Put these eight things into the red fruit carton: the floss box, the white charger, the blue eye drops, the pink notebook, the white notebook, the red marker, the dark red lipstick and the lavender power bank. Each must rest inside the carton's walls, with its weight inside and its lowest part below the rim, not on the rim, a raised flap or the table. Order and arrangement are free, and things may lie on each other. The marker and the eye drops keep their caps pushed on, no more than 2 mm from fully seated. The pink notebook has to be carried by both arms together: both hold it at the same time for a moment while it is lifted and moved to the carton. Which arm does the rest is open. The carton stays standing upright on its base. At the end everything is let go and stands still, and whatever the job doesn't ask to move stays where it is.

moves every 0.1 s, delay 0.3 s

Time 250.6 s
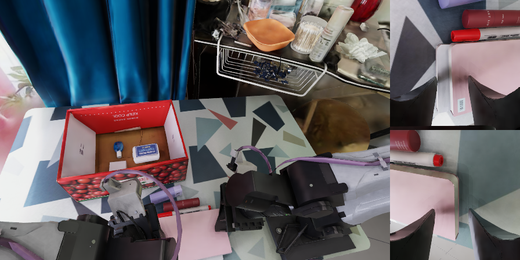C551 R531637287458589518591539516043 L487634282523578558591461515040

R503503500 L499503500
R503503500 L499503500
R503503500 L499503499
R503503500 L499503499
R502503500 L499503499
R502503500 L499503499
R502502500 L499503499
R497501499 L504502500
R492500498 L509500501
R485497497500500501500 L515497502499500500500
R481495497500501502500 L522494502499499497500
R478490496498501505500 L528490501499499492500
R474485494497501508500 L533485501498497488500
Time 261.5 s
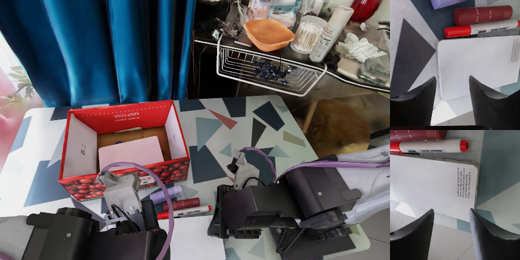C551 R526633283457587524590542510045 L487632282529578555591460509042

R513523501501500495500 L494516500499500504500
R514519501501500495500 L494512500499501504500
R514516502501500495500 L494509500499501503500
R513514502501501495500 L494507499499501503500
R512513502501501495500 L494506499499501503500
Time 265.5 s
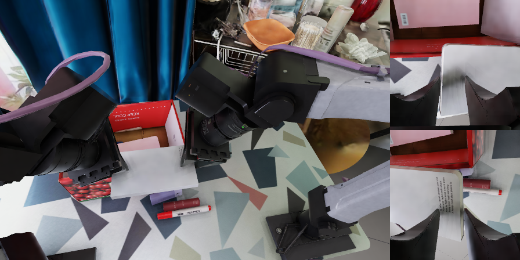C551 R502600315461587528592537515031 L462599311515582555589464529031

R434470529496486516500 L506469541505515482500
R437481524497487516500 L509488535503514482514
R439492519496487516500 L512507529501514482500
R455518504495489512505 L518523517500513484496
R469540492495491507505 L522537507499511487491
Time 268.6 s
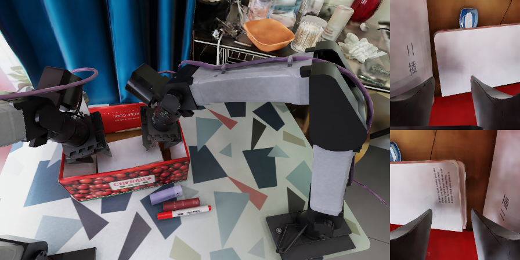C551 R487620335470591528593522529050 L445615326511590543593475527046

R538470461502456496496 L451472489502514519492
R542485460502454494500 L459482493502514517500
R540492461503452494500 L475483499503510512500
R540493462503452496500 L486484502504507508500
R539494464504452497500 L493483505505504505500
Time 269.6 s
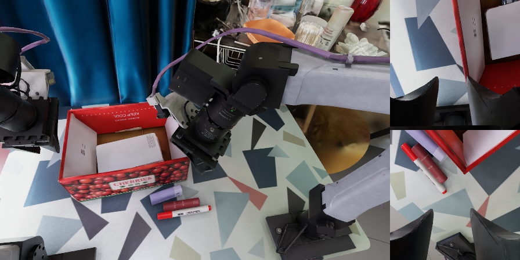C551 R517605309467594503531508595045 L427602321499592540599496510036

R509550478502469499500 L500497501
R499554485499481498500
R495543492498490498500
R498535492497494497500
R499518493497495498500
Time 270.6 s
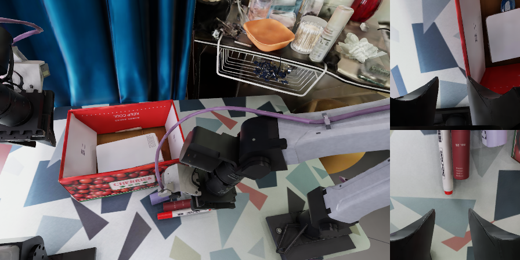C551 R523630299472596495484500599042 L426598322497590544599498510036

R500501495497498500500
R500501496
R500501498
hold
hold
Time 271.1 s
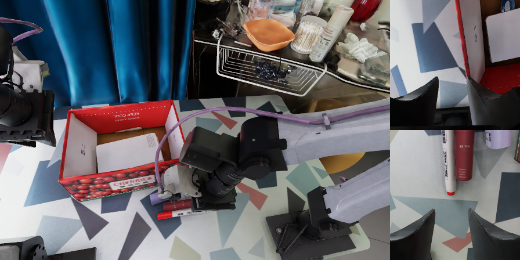C551 R522630298471596492482503598042 L426598322497590544599498511036

hold
hold
R499509501
R497517501
R497525500500499499500
R497527499
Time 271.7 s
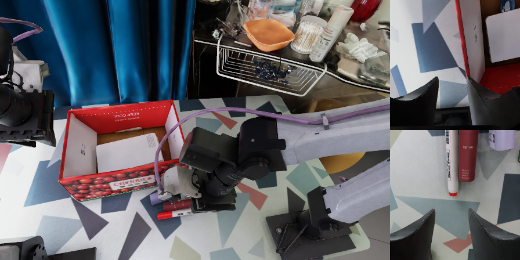C551 R522631298471595492481503598042 L426598322497590544599498511036

R497522499
R498517498
R499508498500500500493
R500503499500500500493
R500501499500500500488
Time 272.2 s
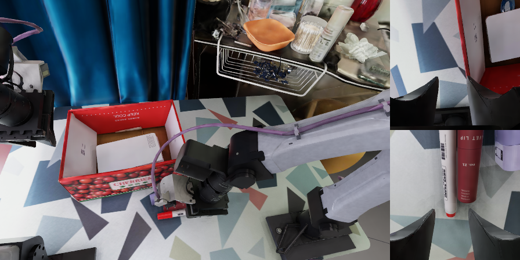C551 R520640298472596491481503598042 L426598322497590544599498511036

R499500499500500500491
R499500499500500500484
R499500499501500501488
R499500500501500501485
R500500500500501500491
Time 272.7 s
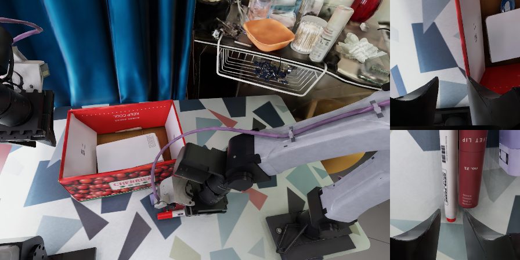C551 R520641297472596491481503598019 L426599322497590544599498511036

R499478502501501502486
R497457504501501505486
R498432506502501507486
R492414509502502511490
R482412517502508510490
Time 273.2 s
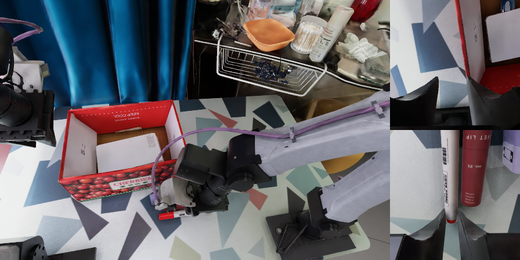C551 R524639296477597490480505598014 L426599322497590544599498511036

R473418525502514508490
R454436534502523506490
R442453540502529504490
R435474544501534502490
R433484545501536502490
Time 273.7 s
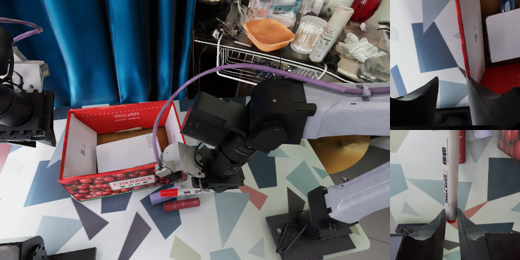C551 R518607301470595493490504599014 L426599322497590544599498511036

R432494545502536502490
R432500545502536502490
R438516542502533502490
R442529541502531502490
R462541532502525500490
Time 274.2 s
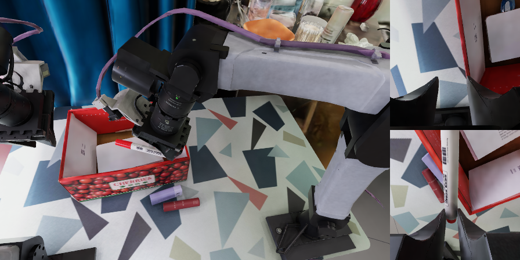C551 R486605318471596505532505595014 L426599322497590544599498511036

R477547524502519499490
R490536517502513499490
R498528513502509499490
R502521511502507499490
R504517511502506499490
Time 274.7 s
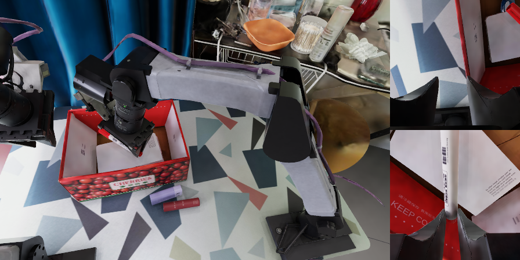C551 R472621326473596511552505586014 L426599322497590544599498511036

R504511510502505498490
R504506510502504498490
R503503511502504499490
R503503511502504499490
R503503511502504499490
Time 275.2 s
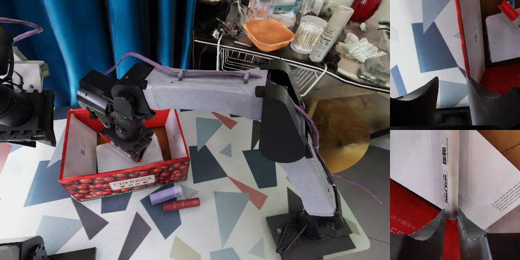C551 R472626326473596512554505584014 L426599322497590544599498511036

R503503510502504499490
R502503509502503499490
R501502505
R500501502
hold
hold
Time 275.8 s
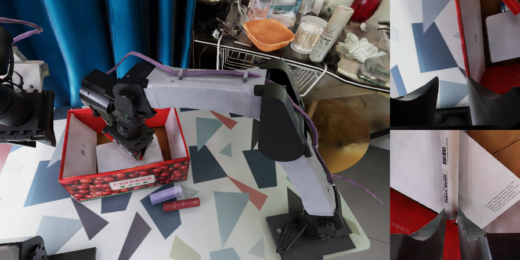C551 R473627328475596514557503582014 L426599322497590544599498511036

hold
hold
R499499500500500500516
R499499500500500500516
R499498500500500501514
R499498500
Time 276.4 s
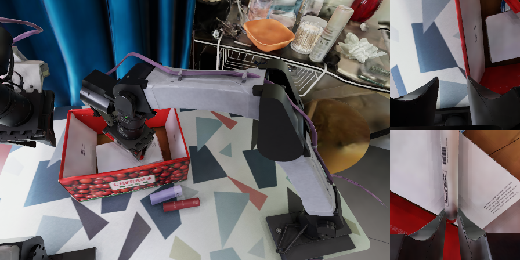C551 R473627328475596514557503582022 L426599322497590544599498511036

R496480501501500502500
R494461502501500503500
R498435499502497506500
R504420495504494509500
R530438481505484510505
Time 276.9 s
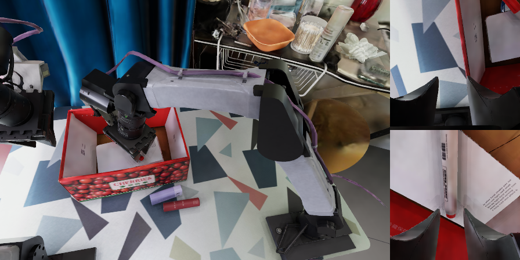C551 R474624328476596514557502582029 L426599322497590544599498511036

R548450469506474514505
R566464459506466514508
R568478452505460513505
R567493449503457513507
R565501448502455513505
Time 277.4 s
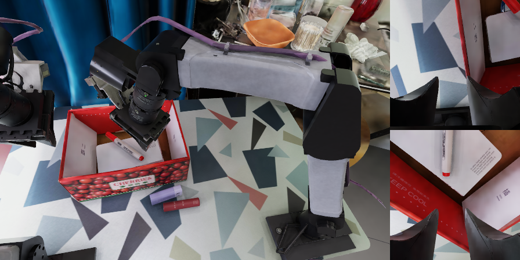C551 R490605322460591515540502592037 L426599322497590544599498511036

R552519452501457513506
R537535456500459513500
R518552466499470506500
R505559474498480500500
R497546482497487499500
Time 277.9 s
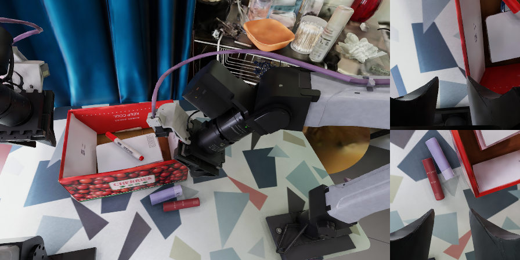C551 R511610307443582498498501600046 L426599322497590544599498511036

R499537485497492498500
R501519488498494500500
R502508489498494500500
R503503490498495500500
R502502491498495501500
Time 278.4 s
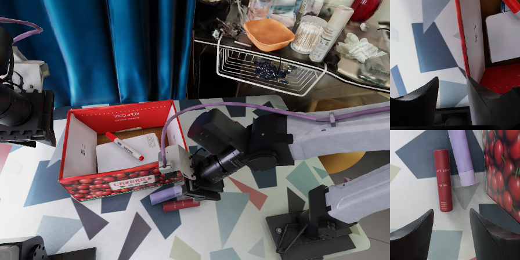C551 R510628303444582490485501599046 L426599322497590544599498511036

R502501491498495501500
R502501491498495500500
R502500492498496500500
R501500494499497500500
R502500497
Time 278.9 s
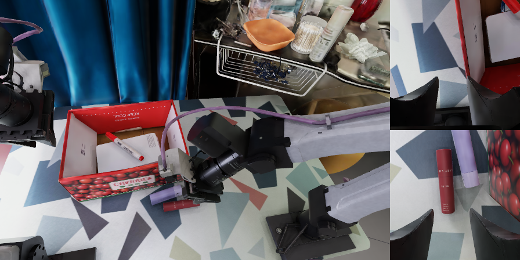C551 R510629302444582488483502598046 L426599322497590544599498511036

R502500499
hold
hold
hold
hold
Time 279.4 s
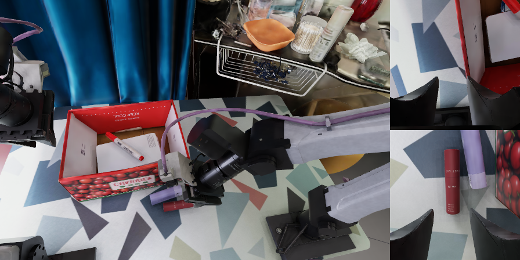C551 R511629300445582486480503598046 L426599322497590544599498511036

R498508500
R496517500
R495525500
R496532499
R498529499
R499523499
R499514500500501499496
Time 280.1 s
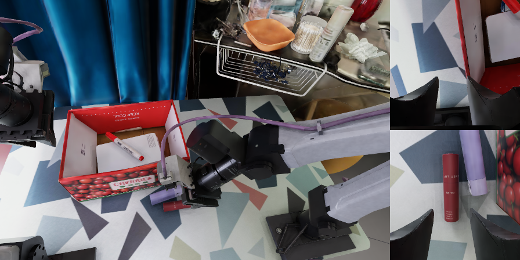C551 R509634300443581486479502598046 L426599322497590544599498511036

R499509500
R500506500500502498489
R500506500500502498491
R500505501500502498484
R500505502500502498488
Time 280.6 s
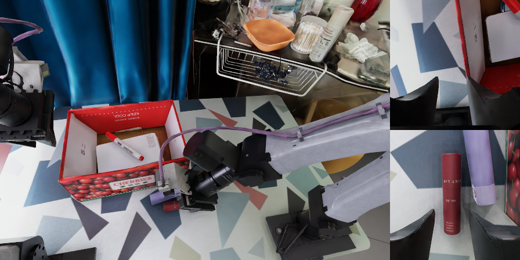C551 R508639300443581486479502598039 L426599322497590544599498511036

R499504502500502499482
R498502502500502500488
R497479501501503502478 L504507479498504503500
R495457500502504504479 L508514459496508505500
R498430497502506506479 L516517436497517510500
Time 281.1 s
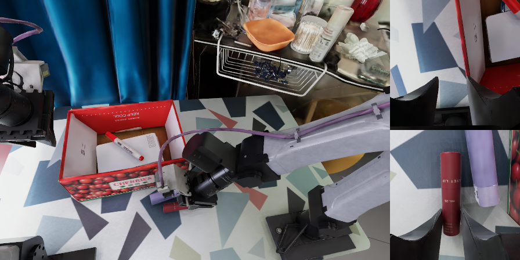C551 R509640300444582486480503598022 L426599321497590544599498511036

R494410496502508510490 L520517427499525514500
R490402502502514512490 L522515435501533515500
R488405508502519510490 L520515447503536515500
R474428529501529507490 L518514464504536513500
R461448545501537505490 L516514474504533511500
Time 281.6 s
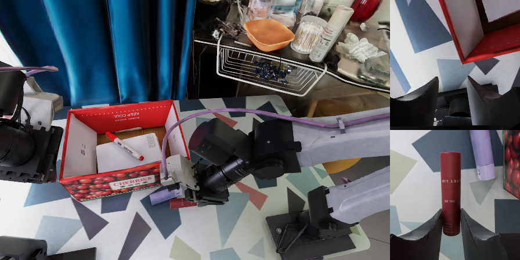C551 R513619297445583490487503599022 L436602298501590544598508481036

R452472558500540503490 L518513485505532509500
R453487566500542501490 L521514490505532508500
R452495569500540502490 L532516501505532507500
R451498569501538503490 L544517511505533506500
R454511564502534504490 L553514527504526506500
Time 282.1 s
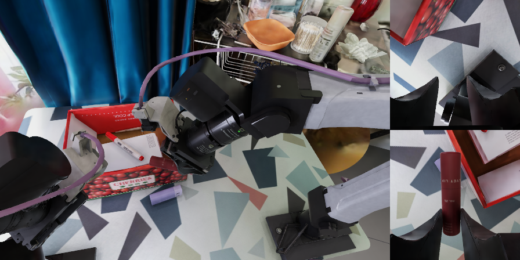C551 R496603314445582515532503595022 L453605285520588542565520427036

R458523559502530504490 L558511537503522506500
R475536543501523502490 L559515541502517507500
R488542530501517500490 L561515542501515505500
R496531519501510500490 L546531531500512505500
R502526512501507499490 L530544520499509504500
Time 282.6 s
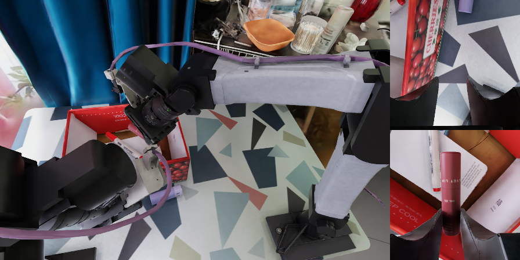C551 R479616335455582534564503577022 L480610299528587541543527414036

R504519510501505499490 L517538510500506502500
R505515509501504499490 L508530505500504501500
R505509509501503499490 L502516501
R505505508 L498511499
R504502508 L494511497498501503500
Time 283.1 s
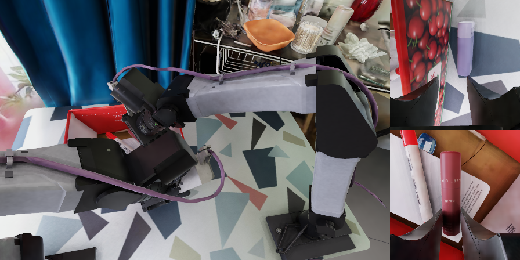C551 R477625337456582537568503573022 L494621307531586541537529412036

R504502508 L494510497498501503500
R504502508 L494510497498501502500
R504502508 L494509497
R504502507 L495508497
R503502504 L497504499
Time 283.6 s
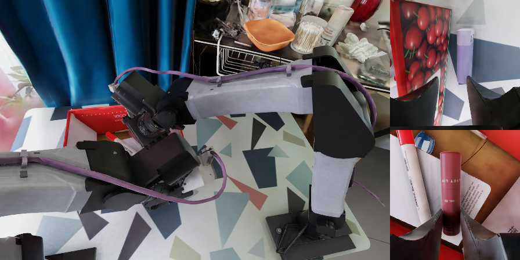C551 R477626337457582537568503573022 L495621308531586541537529412036

R501501501
hold
hold
hold
hold
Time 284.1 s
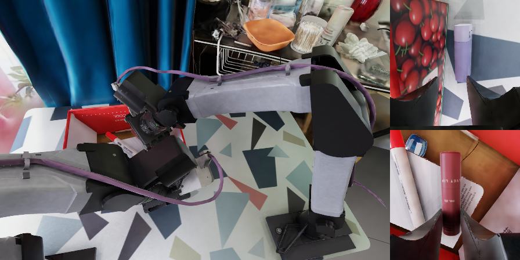C551 R478626339458582539570502572022 L494623307531587540536528411036

hold
R500499500500500500516 L502508501
R500499500500500501516 L503516502
R499499500500500501514 L502525501
L501529501
R499472502501500502500 L501524500
R498446504502500505500 L501519500
R510422512503502507500 L500510500
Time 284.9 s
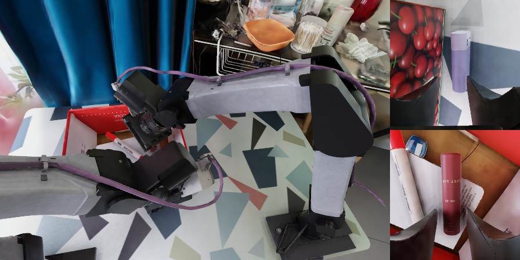C551 R478626339458582539570502572037 L496630308532586540536528411036

R521404520504504511500 L500505499
R540416524504507510500 L500502499
R549438524504508508500
R545468517501505503500 L500501499500500501485
R539491510499503499500 L500501499500500501485
